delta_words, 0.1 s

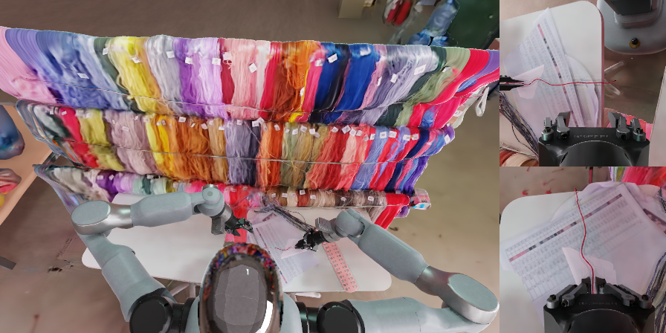R 199 1068 423, -53 85 6, 11 0 99, 8. L -20 1015 458, 42 91 0, -91 42 0, 62. Camera 1076, 0 77 63, 100 0 0

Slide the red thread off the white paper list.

R right 0 tipaway 0 close 8 L right 0 tipaway 0 close 1
